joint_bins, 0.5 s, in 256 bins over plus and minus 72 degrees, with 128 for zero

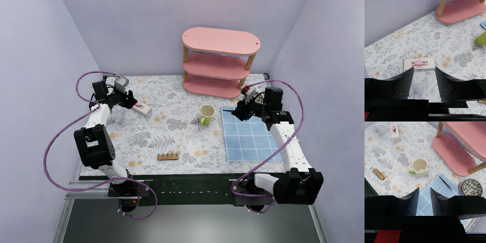R joints -2 68 60 -32 -41 -27, 318 -218 221, 61 62 -49, 71 -71 -2, 31. L joints 15 96 69 -13 43 28, 447 316 158, 72 -52 -46, -57 -82 3, 61. Camera -177 29 949, 51 1 -86, 0 -100 -1

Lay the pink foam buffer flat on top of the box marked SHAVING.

128 128 128 128 128 128 83 128 128 128 128 128 128 172
